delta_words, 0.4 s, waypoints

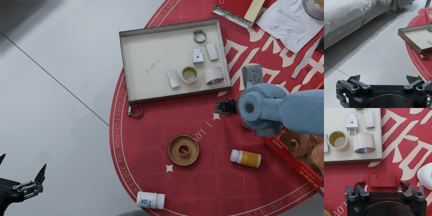R 198 1064 285, -3 97 26, 99 0 10, 78. L -329 972 128, 20 59 78, 97 -3 -23, 104. Camera 1101, 0 97 25, 100 0 0

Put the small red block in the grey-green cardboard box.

R left 1 down 22 away 7 tipaway 0 open 1
